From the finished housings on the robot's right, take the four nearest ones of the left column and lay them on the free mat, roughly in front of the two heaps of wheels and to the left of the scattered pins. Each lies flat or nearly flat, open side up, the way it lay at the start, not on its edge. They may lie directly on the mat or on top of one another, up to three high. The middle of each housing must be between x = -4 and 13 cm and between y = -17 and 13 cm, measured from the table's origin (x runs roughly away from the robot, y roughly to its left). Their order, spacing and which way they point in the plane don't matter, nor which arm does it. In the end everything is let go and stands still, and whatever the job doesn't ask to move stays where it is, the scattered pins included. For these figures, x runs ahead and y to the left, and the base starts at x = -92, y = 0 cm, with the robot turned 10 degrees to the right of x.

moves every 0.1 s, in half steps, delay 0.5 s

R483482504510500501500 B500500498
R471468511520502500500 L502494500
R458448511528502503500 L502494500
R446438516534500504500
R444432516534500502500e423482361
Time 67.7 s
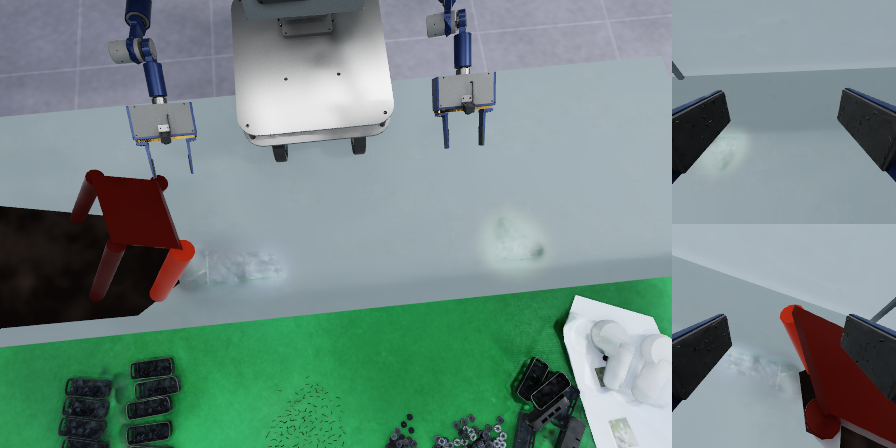C579 R389740329511542410407472476086e357717466 L584739350509541409400502490086e571719492 E500526

R444428516536502502500e401464326 L500492498
R442430514536502504500
R442430514534500506500 L500504500
R442430514534500506500 L500504500
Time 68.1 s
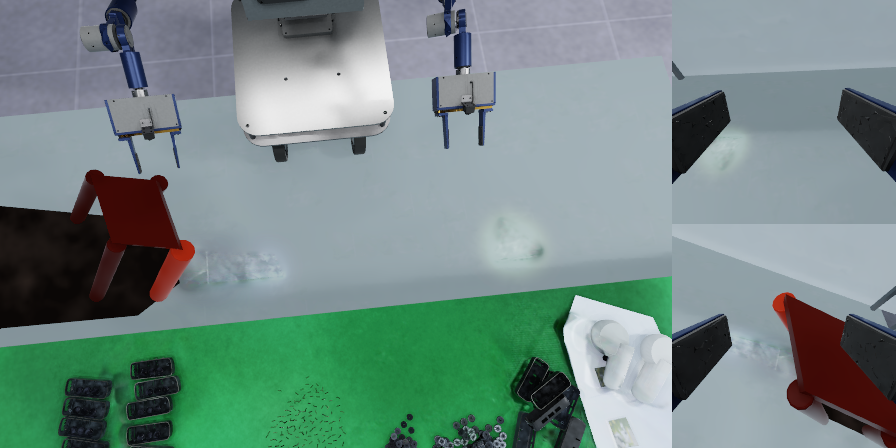C579 R380733331509557419407475472086e349719453 L584739350509540409400502491086e571719492 E500526

R440432514536502504500
R440432516536502504500e452386422
R440432516536502504500e460384443
R442432516536502504500
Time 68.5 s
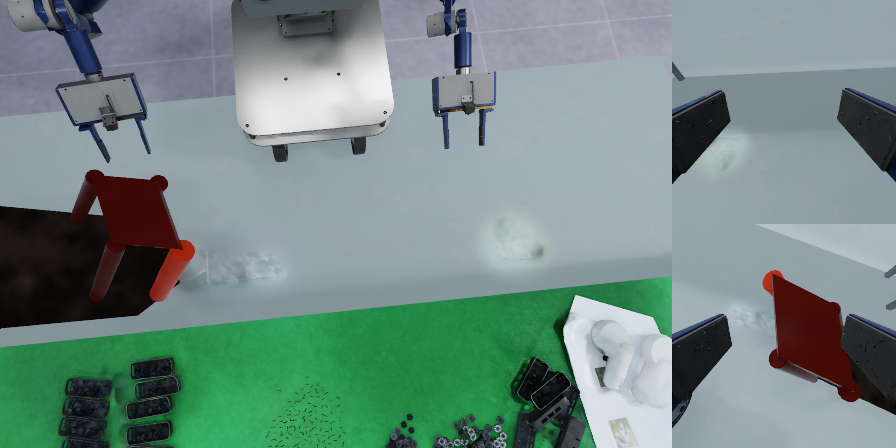C579 R367718334507577437407482468086e331709419 L584739350509540409400502491086e571717492 E500526

R442434518538502504500
R440434518538502502500
R440432516536502504500
R450446513530502503500
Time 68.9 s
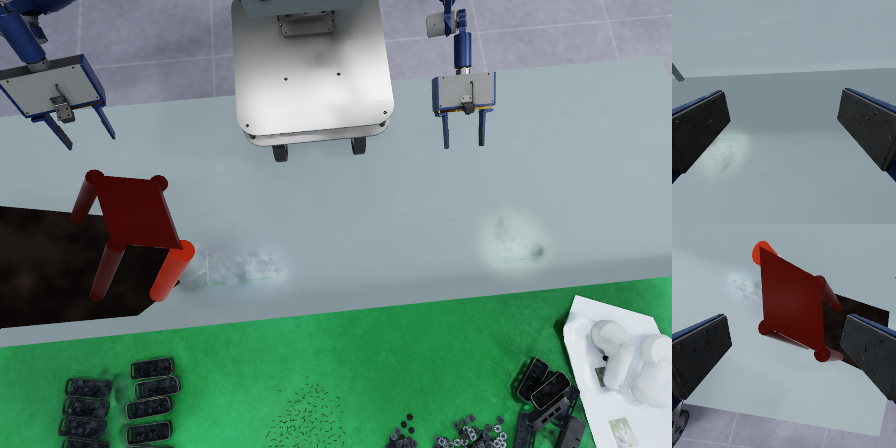C579 R354702337504591459407488465086e317684399 L584739350509540409400502491086e571717492 E500526

R460458512524502503500
R481482508514502502500
R496500504
R500506502
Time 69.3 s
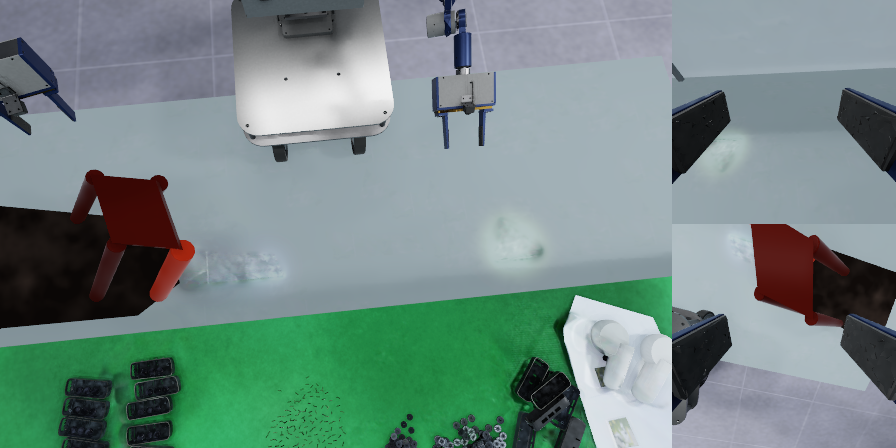C579 R341687341501599486407496464086e310655396 L584739350509540409400502491086e571717492 E500526

R500506502
R500506502
R500506502
R500504502
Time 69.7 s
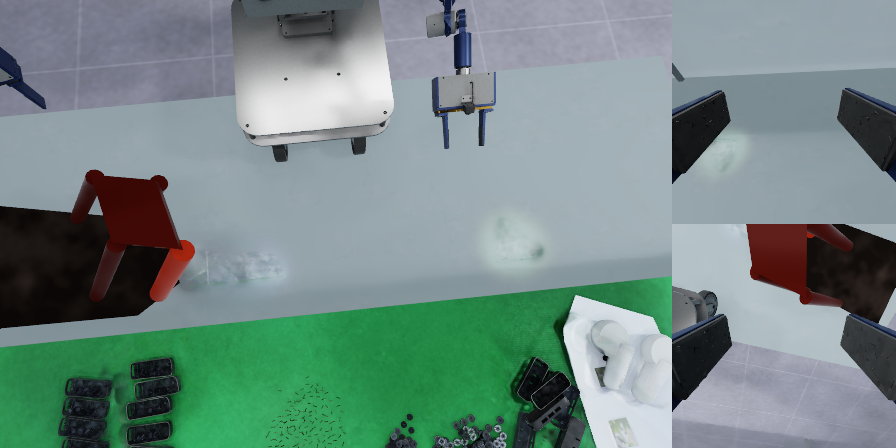C579 R335678342500600498406499465086e310636398 L584739350509540409400502491086e571717492 E500526

hold
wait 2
B505501501
B510502502
B514504503
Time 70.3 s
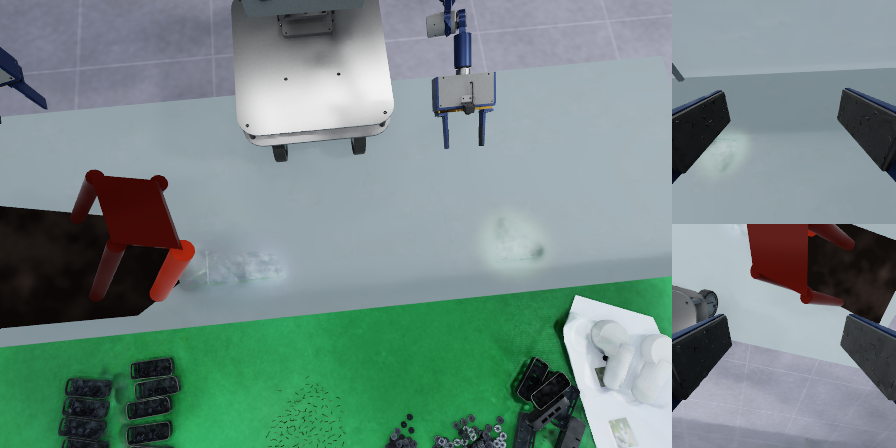C579 R335679342500600499406499465086e310636397 L584739350509540409400502491086e571717492 E500526

B517505503
B518506503
B518506503
B518505504
B518505504
B518505504
B518506504
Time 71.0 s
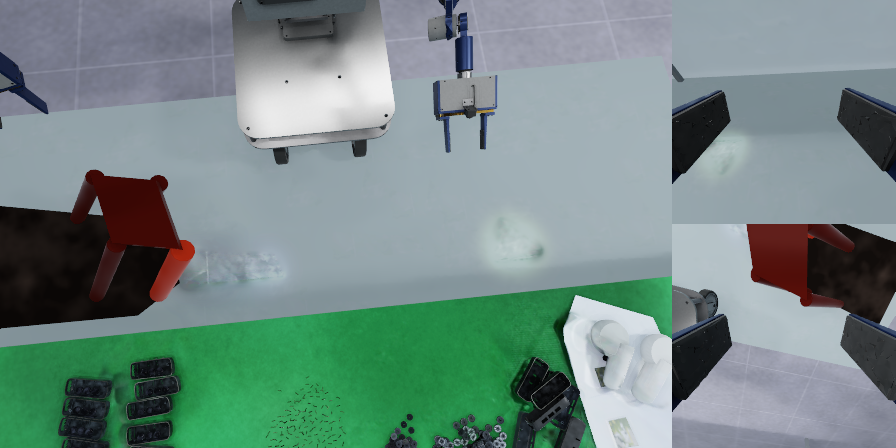C579 R336679339500600499406500465086e311636394 L585739347509540409400502491086e572717489 E500526

B518506503
B518506503
B518505504
B518505504
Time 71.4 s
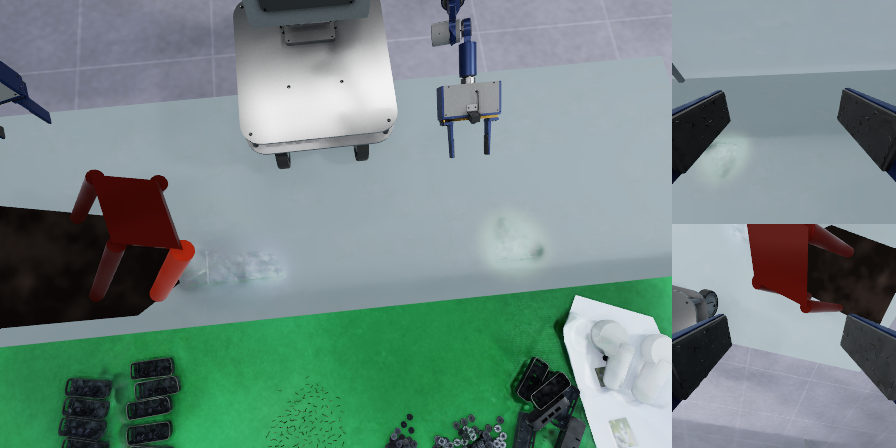C579 R338679333500600499407500464086e313636389 L588739343510540409401502490086e573717485 E500526

B518505504
B518506503
B518506503
B518506503
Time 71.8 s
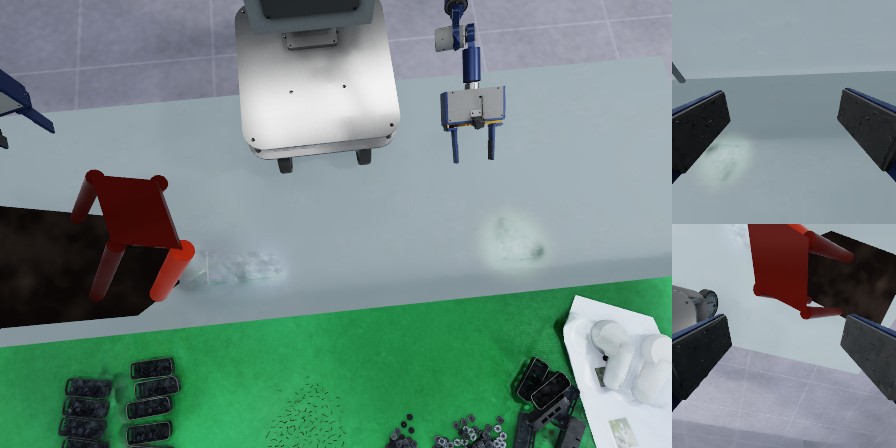C579 R341679328500600499407500464086e316636383 L590739339510540409401502489086e575717481 E500526

B518506504
B518505504
B518505504
B518505504
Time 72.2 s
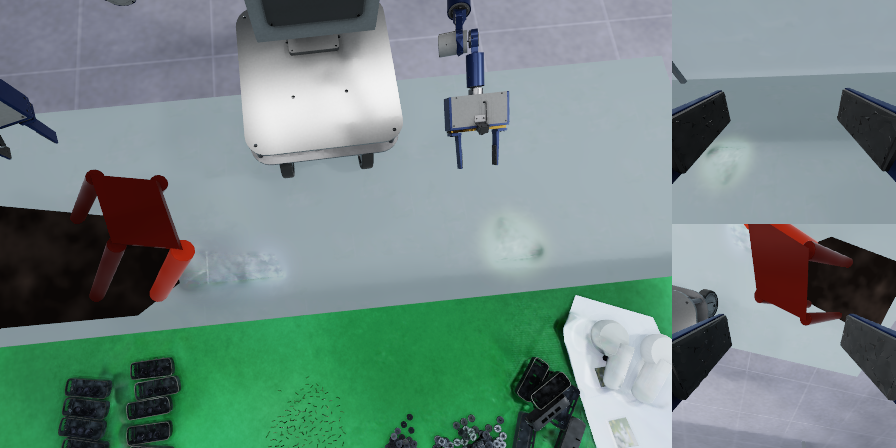C579 R344679322500600499407500463086e318636377 L593739335511540409401502489086e576717477 E500526

B518506503
B518506503
B518506504
B518506504
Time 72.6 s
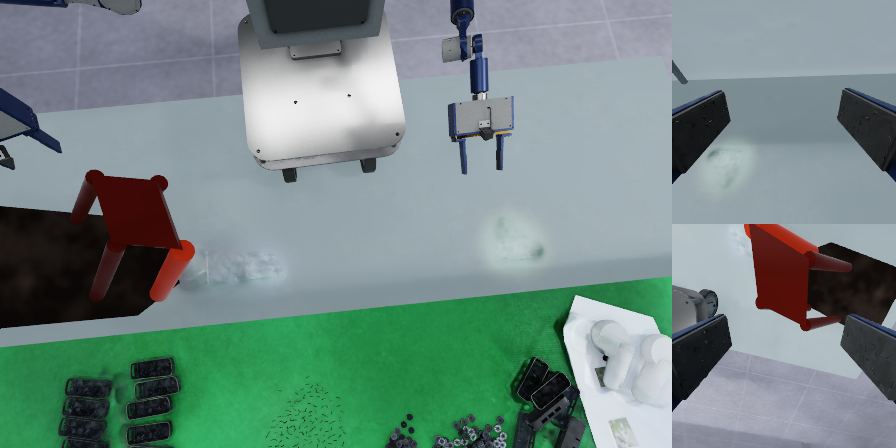C579 R346679317500600499407500462086e320636372 L595739332512540409401502488086e578717473 E500526

B517505504
B517505504
B517505503
B518506503
